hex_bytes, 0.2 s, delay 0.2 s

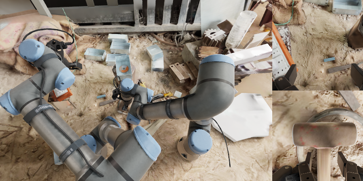R -92 959 446, -8 100 2, 33 0 94, 46. L -370 596 503, -3 89 46, 100 0 7, 88. Camera 1004, -2 85 52, 100 3 0

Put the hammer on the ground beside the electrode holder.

7FE7FD82F800800800860800800800800800800000
